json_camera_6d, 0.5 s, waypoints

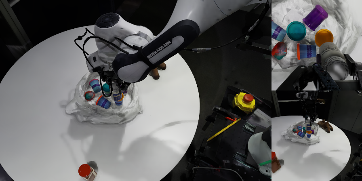R -81 -6 864, -1 55 84, 88 40 -26, 47. Camera 866, 0 -55 -84
{"arm": {"position": [-0.081, -0.006, 0.864], "rotation": [0.477, -0.733, 0.486, 0.879, 0.401, -0.257], "gripper": 0.047}}

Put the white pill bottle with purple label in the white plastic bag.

{"arm": {"position": [-0.102, -0.083, 0.938], "rotation": [0.280, -0.801, 0.529, 0.960, 0.231, -0.158], "gripper": 0.007}}
